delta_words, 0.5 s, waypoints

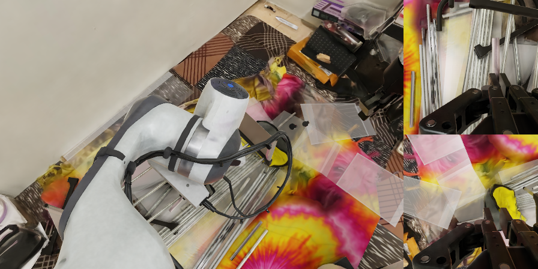R 382 509 305, 1 100 -1, -90 1 -43, 16. L -42 661 156, -25 92 -30, -74 2 68, 7. Camera 890, 0 90 44, 100 0 0

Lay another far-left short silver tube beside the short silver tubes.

R right 0 open 1 L right 129 down 43 near 72 tipaway 1 ccw 1 close 7
